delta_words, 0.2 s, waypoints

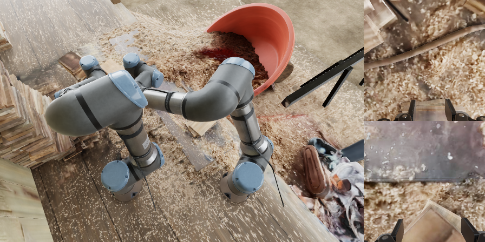R -221 933 645, -3 100 -2, 55 0 -83, 77. L -384 937 631, 4 100 -1, 19 0 98, 43. Camera 984, 2 88 48, 100 -2 0

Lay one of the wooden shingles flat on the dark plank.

R right 1 down 19 near 1 tipaway 0 open 1 L left 1 down 18 away 1 tipaway 0 open 1
